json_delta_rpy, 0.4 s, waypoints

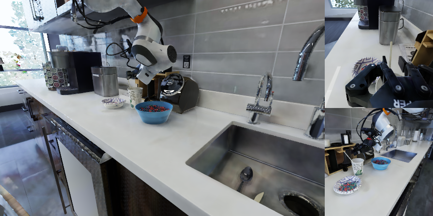R 678 99 334, 25 90 -35, 96 -26 0, 34. Camera 28 -503 437, 81 49 -31, 52 -85 0

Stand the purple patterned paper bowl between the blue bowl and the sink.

{"arm": {"position": {"x": -10.0, "y": -17.1, "z": 7.1}, "rotation": {"roll": -1.4, "pitch": -1.6, "yaw": 1.5}, "grip": 0.38}}
